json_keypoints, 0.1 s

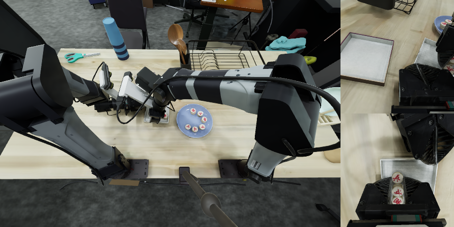R 234 138 21, 1 30 -95, 100 -5 -1, 24. L 308 178 31, 31 -90 -30, -92 -36 12, 0. Camera 21 65 525, 40 -1 -92, 0 -100 2
{"right": {"points": [232.6, 102.0, 135.2, 211.8, 139.0, 20.8, 255.4, 137.0, 20.6]}, "left": {"points": [270.4, 286.0, 67.0, 298.7, 174.3, 31.8, 317.2, 181.6, 29.4]}}

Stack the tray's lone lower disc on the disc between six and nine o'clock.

{"right": {"points": [232.0, 100.2, 162.6, 219.0, 143.0, 49.8, 255.0, 141.3, 50.8]}, "left": {"points": [267.3, 286.2, 64.1, 294.6, 175.2, 26.3, 313.0, 182.5, 23.5]}}
